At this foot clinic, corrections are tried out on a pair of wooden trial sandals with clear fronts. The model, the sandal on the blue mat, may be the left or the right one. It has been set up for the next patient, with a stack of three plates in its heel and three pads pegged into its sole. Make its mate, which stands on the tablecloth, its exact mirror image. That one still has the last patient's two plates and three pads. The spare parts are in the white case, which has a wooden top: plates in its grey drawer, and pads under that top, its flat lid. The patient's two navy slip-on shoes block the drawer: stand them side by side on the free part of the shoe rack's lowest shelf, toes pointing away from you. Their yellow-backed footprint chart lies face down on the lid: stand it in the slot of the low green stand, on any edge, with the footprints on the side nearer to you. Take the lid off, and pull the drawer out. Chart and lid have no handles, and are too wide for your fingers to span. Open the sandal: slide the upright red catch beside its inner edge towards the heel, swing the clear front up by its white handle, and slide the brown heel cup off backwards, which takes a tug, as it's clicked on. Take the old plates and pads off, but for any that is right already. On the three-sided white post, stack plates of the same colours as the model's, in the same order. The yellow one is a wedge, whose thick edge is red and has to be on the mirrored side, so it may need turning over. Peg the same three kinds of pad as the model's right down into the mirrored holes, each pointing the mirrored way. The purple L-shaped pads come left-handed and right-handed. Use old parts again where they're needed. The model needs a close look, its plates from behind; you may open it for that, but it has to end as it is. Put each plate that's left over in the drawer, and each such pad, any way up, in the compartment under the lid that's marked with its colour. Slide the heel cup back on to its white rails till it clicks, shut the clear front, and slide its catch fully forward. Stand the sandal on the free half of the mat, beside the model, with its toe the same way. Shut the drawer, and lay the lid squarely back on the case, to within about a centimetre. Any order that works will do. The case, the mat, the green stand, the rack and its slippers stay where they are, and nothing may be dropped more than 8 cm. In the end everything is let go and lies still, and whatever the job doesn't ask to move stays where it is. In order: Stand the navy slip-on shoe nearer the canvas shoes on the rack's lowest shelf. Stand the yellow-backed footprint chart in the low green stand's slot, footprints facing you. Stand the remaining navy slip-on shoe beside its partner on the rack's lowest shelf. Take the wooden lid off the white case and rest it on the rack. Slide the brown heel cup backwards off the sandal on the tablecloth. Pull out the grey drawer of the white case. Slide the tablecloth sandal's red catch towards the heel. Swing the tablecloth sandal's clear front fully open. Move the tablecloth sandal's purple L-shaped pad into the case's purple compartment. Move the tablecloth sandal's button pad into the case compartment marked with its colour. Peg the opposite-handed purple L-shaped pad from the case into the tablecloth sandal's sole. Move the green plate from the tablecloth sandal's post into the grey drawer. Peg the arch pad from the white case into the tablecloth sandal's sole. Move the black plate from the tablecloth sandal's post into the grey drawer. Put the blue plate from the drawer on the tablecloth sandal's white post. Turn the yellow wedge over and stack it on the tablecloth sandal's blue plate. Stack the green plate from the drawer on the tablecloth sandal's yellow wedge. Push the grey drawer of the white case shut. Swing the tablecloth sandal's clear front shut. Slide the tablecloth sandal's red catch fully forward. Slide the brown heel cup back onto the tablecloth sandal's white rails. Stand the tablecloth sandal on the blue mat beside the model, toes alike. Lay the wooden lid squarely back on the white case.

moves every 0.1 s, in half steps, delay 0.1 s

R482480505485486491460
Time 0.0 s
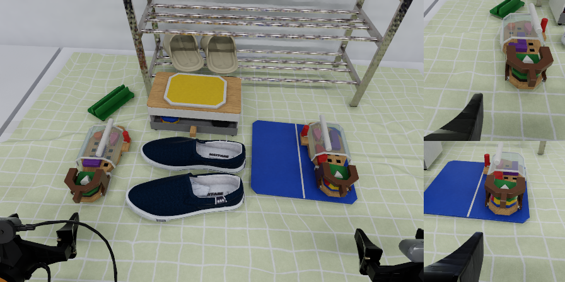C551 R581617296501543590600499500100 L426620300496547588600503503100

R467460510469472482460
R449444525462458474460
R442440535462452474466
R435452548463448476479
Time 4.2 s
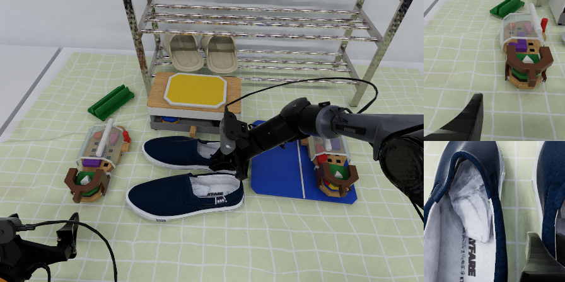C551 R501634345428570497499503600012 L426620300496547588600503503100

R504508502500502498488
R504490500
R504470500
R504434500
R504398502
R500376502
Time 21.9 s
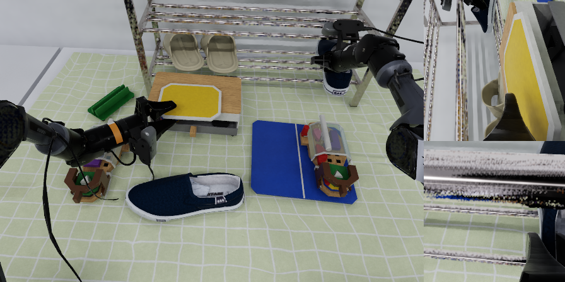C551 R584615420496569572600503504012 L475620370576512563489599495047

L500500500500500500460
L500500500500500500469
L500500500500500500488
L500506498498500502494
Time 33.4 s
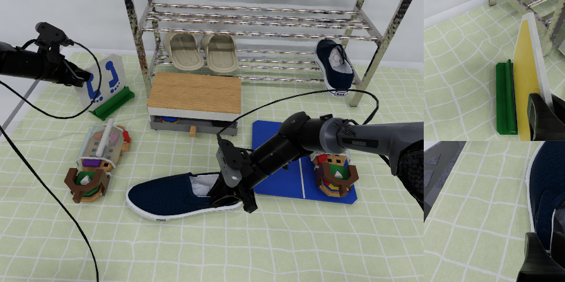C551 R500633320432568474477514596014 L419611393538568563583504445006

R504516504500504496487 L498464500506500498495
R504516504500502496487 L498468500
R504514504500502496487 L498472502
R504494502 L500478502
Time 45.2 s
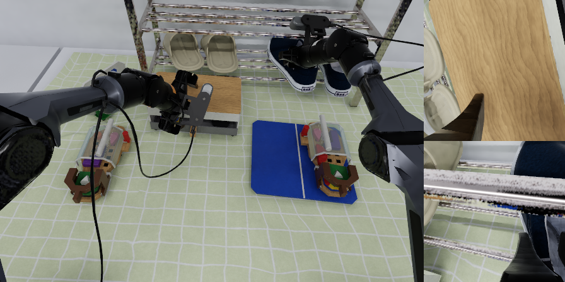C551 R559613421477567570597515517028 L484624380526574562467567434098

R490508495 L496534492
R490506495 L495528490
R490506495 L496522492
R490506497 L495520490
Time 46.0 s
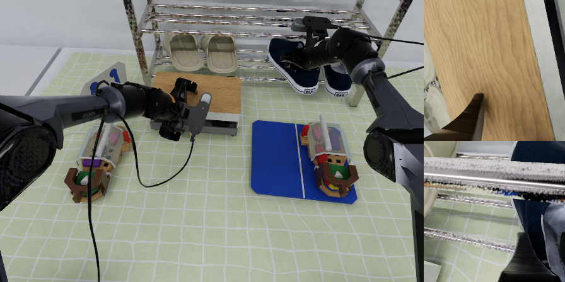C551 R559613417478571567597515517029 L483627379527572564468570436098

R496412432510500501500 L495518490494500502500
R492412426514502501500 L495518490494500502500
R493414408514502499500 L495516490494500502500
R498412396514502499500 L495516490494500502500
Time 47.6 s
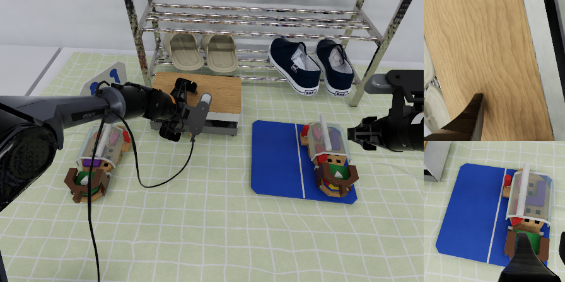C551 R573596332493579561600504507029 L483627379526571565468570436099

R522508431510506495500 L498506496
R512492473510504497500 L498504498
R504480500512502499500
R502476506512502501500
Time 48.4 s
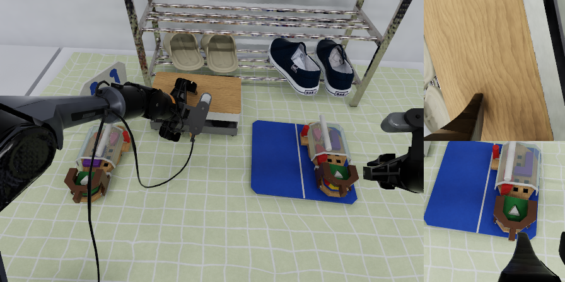C551 R577600320498579561600500503029 L483627379526572565468570436099

R498488506
R498492504
R498494504
R498496504
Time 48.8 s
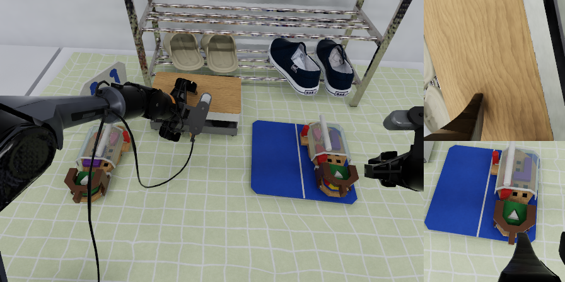C551 R577599320498578563600501503029 L483627379526572565468570436099

R500496502
hold
hold
L500508500
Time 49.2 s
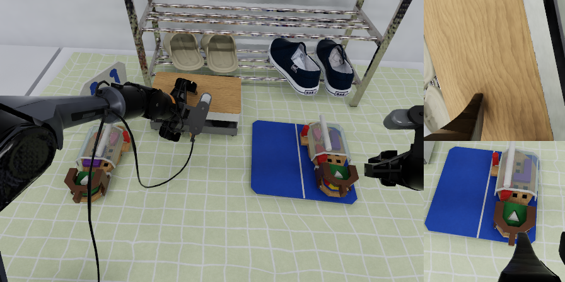C551 R577598320498577563600501503029 L483627379526572565468570436099

L500512500
L500510500
L500510500
L500510500
L500510500
L500510500
L500510500
L500508500
L500508500
L500508500
L500508500
L500508500
L500508500
L500508500
L499510488
L499510476500502500500
L500510466
L502512460498504500500
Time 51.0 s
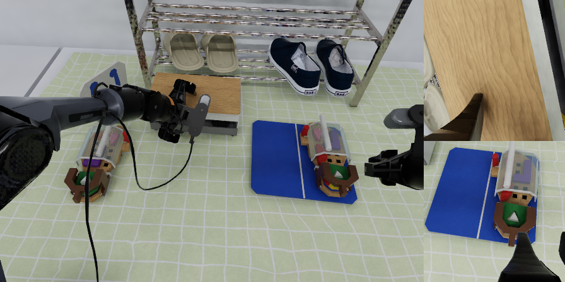C551 R577598321498577564600501503029 L483628377527571565469570436100

L504510460
L506510458498506502500
L510512467498506502500
L513510477
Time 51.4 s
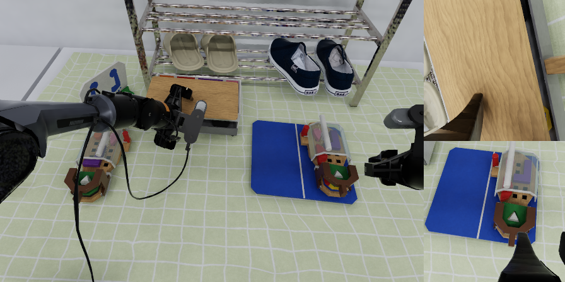C551 R577598321498577564600501503029 L481628373527571565469570436100

L513510485
L513508485
L513490485
L513472485
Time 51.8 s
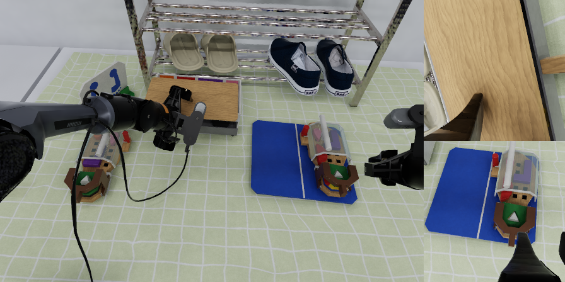C551 R577598321498577564600501503029 L481628372527571565469570436100

L513454487
L514440493
L512448501
L515450511510502497500
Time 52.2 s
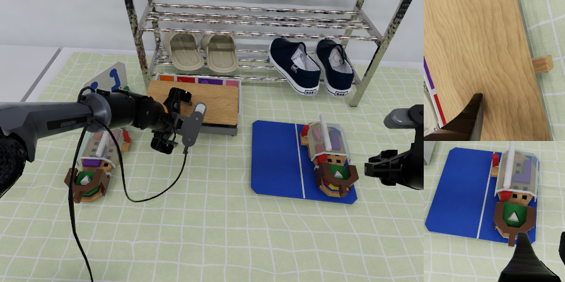C551 R577598321498577564600501503029 L480627368525576559466564431100

L517452519514502495500
L517452521514502493500
L517452521516502493500
L517452521516502495500
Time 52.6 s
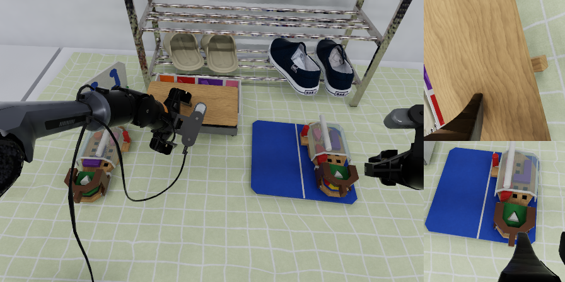C551 R577598321498577564600501503029 L480627367525578558466563430100

L515454521516502495500
L515458519514502493500
L511462519514502493500
L507464520512500495500
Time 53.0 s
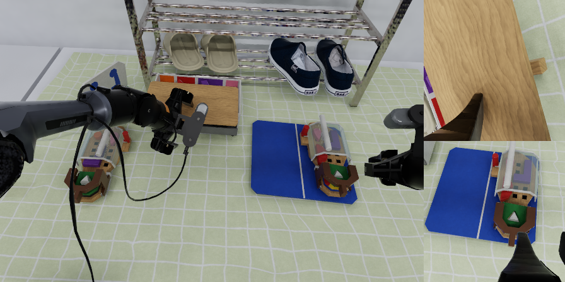C551 R577598321498577564600501503029 L481626367525578557464563431100

L505470518510498495500
L503480514508498496500
L500490506
hold
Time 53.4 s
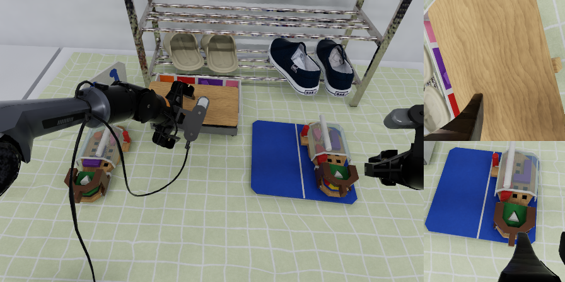C551 R577598320498577564600501503029 L482622369527575561466566434100

hold
L498504498
L498504498
L498504498
L498504498
L498504498
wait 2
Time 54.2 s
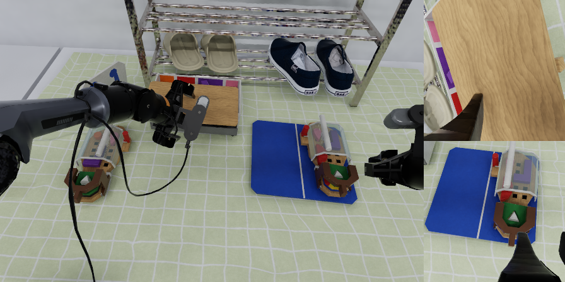C551 R577598320498577564600501503029 L482622369527574561466567434100

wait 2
L499492482512502497500
L498482462524506493500
L499480450535508488500
L503478450541512488500
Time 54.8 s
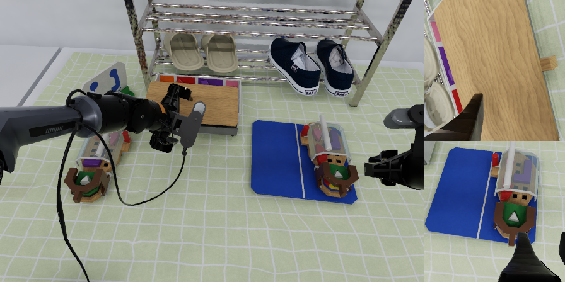C551 R577598320498577564600501503029 L481621365529569566467572440100

L508482457543512481500
L510482463543512481500
L513488477541512478500
L511492487537510476500
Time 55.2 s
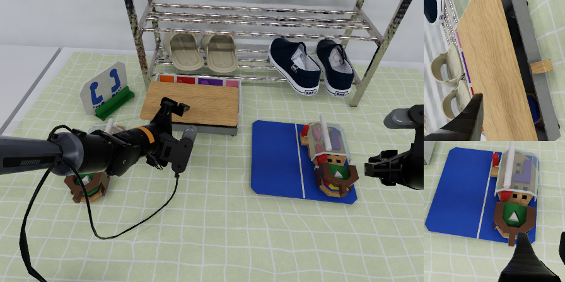C551 R577598320498577564600501503029 L480620357538549578471587460100

L510496507537510476460
L509506520533508474460
L506508538529506476461
L507506546525504479480
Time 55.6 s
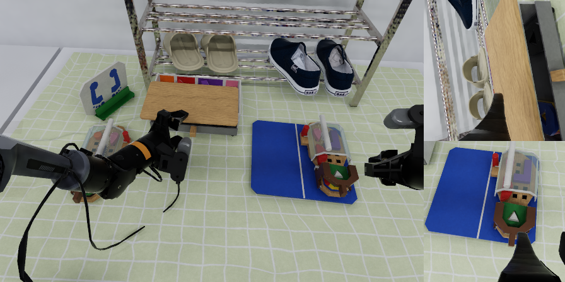C551 R577598320498577564600501503029 L482620359547527584481596480060

L507504552523502481492
L507498554523502483500
L506498536515502487500
L505498520508502492500
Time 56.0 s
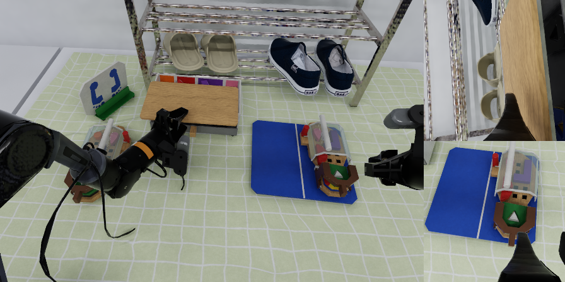C551 R577598320498577564600501503029 L482622366549511586490599493046

L504500508
L504500504
L504502504
L504502504
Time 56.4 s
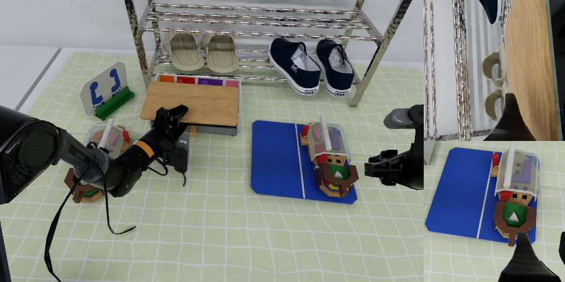C551 R577598320498577564600501503029 L482621368549508587492600495046

L502502502
hold
hold
hold
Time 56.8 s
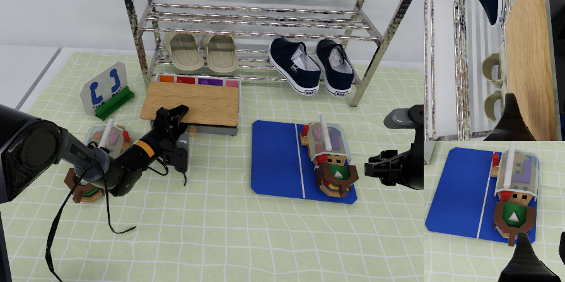C551 R577598320498577564600501503029 L483622368550508586493600495046

hold
L500500500500500502460
L500500500500500502460
L500500500500500500469
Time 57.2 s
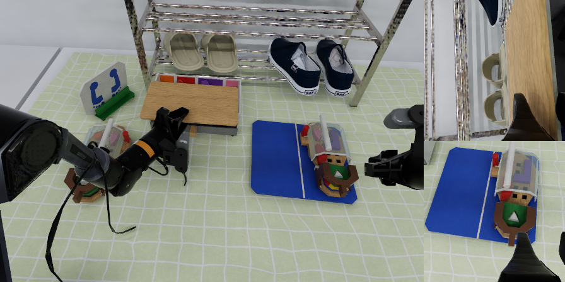C551 R577598320498577564600501503029 L483622368550508586493600495022

L500500500500500500488
L500508500498500502495
L500510498496500502495
L500508498496500502495
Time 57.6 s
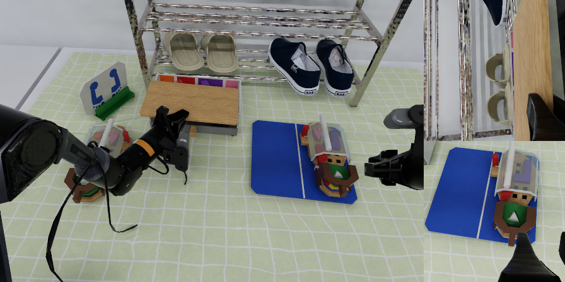C551 R577598320498577564600501503029 L483620368550506586494600496006

L500492498494500504495
L500474496490500507495
L500452492483500511495
L499434488479500513495
L501446490484500509495
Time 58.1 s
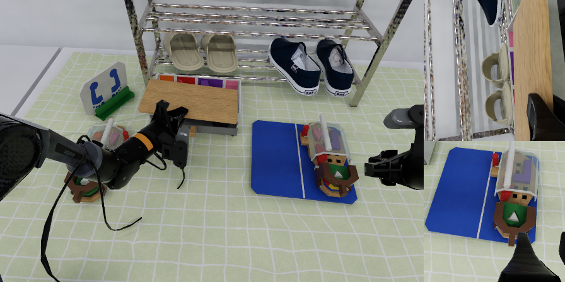C551 R577598320498577564600501503029 L482617368549515586489599489006

L504462496494500502495
L508474500
L508476500506502496495
L508476500506502496495
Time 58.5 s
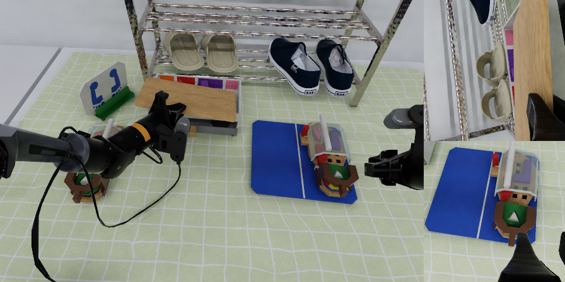C551 R577598320498577564600501503029 L481614367548523585485597482006

L508476500506502496495
L508478500506502496495
L506480502506502496495
L504482502506502498495
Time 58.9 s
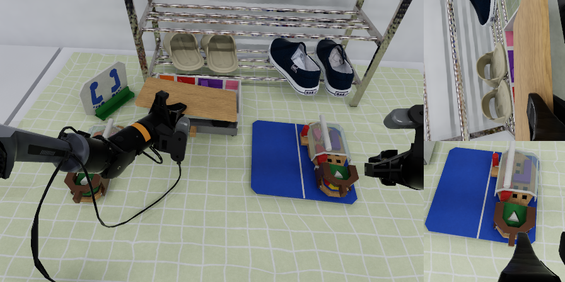C551 R577598320498577564600501503029 L482613366549523584485597482006

L504484502
L502488502
L502492502
L500496500
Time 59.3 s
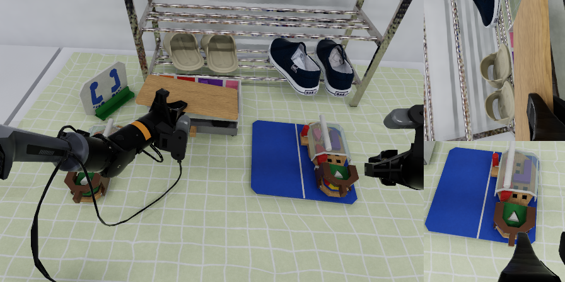C551 R577598320498577564600501503029 L482612367549522584485598484006

hold
hold
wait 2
L509470516506498496495
L520440531512496493495
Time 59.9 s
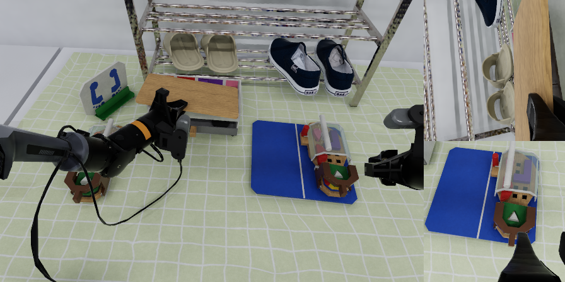C551 R577598320498577564600501503029 L482611367550520584486598485006

L532398542517494489495
L537378546519492485495
L539382558515494485495
L540396570511496485495
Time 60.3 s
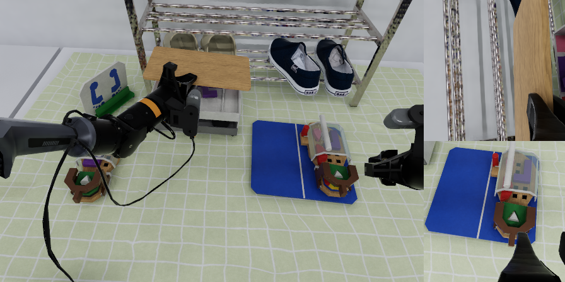C551 R577598320498577564600501503029 L489594374549507587493600496006

L533442592503500490495
L528488611496502494495
L515524623490502501495
L500538630490500505495
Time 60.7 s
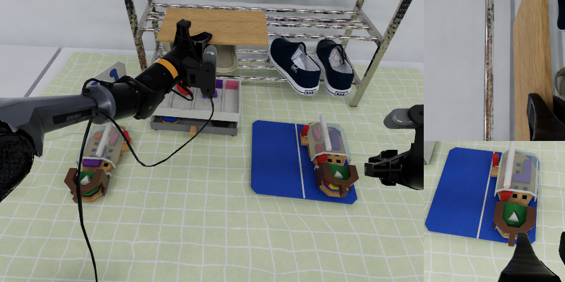C551 R577598320498577564600501503029 L496581389551497586500600504006

L483540627490496505495
L473540620492492502495
L473542590494492502495
L478542563494494502495
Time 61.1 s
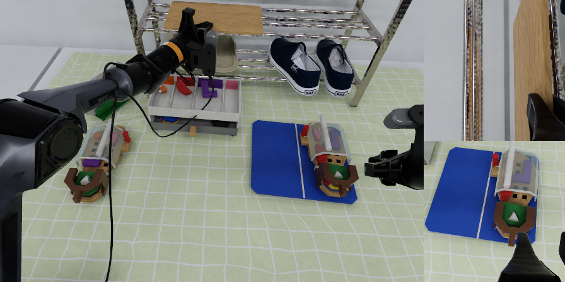C551 R577598320498577564600501503029 L496585409550499587499600502006

L484544541494494502495
L488544529494496500495
L489534519496496500495
L487522513
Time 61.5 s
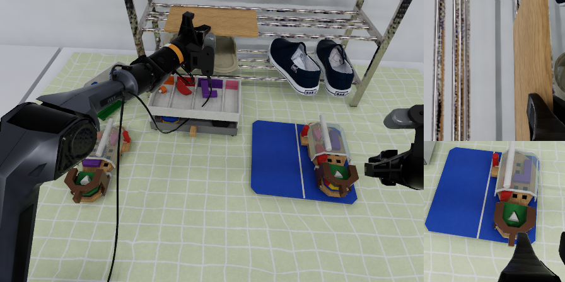C551 R577598320498577564600501503029 L495591415549501587498600501006

L487510511
L487510511
L487512511
L486510509
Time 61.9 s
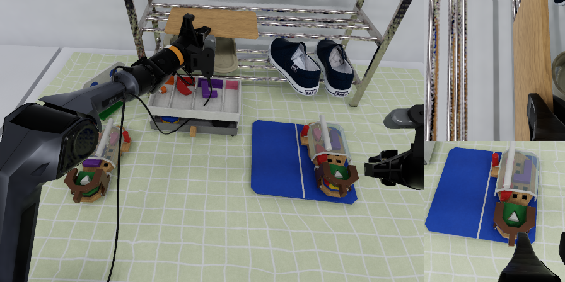C551 R577598320498577564600501503029 L495592416549500587498600501006

L488510507
L490510507
L494508504
L496508502
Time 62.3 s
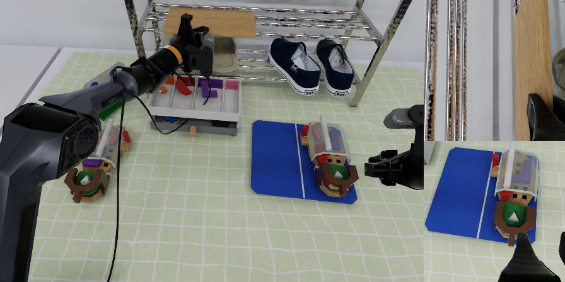C551 R577598320498577564600501503029 L494592416548500588498600501006

L498506500
L498506500
L498506500
L498506500
L498506500
L498506500
L498506500
L498504500
L498504500
L500504500
L500504500
L498504500
L500504500
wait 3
R472482542500502508500 L500502500498500500527
R447466585503504516500 L500502500498500500527
R420460613503508522500 L500502472492500502518
R407464620503508522500 L503496440486502505500
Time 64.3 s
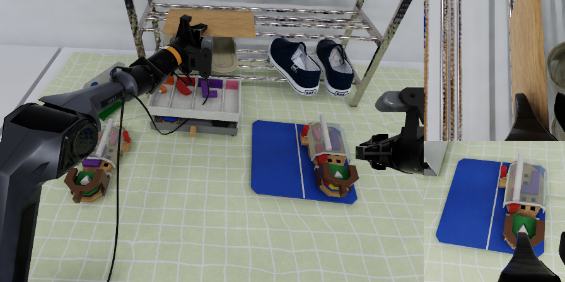C551 R572594328494577564600505503029 L492594416547503588497600498030

R393472616503508522500 L474496425474492498500
R384478611505508524500 L446492425465484488500
R374488599505506524500 L418498433456474474500
R367496590505506524500 L398504440452466465500
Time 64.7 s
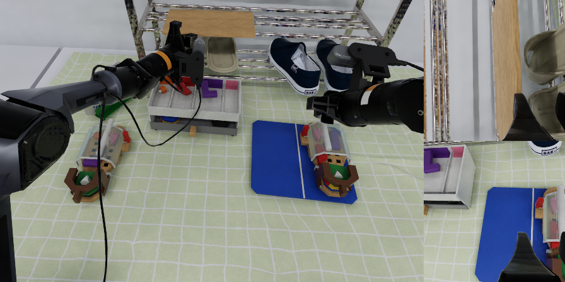C551 R554591347487575564599517500029 L485595405541518589497598482031

R360504578503504524500 L386512438450458459500
R356508570503504524500 L382518435451454457500
R351516557503502524500 L387524422453454457493
R346520547503502524500 L393528414453454455493
